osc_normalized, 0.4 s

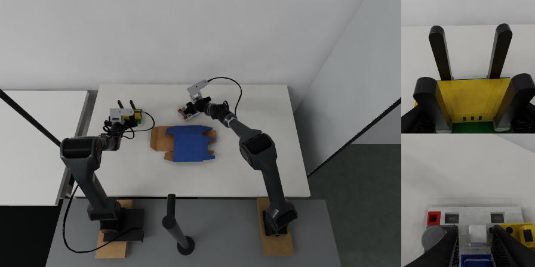R 517 32 59, 54 40 -74, 59 -81 -1, 33. L 441 335 68, 88 0 -48, 1 -100 1, 68. Camera -160 -27 1014, 48 1 -88, 3 -100 0

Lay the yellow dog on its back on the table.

[0.000, 0.002, -0.002, 0.000, 0.000, 0.000, 0.33, 0.000, 0.000, 0.000, 0.000, 0.000, 0.000, 0.14]
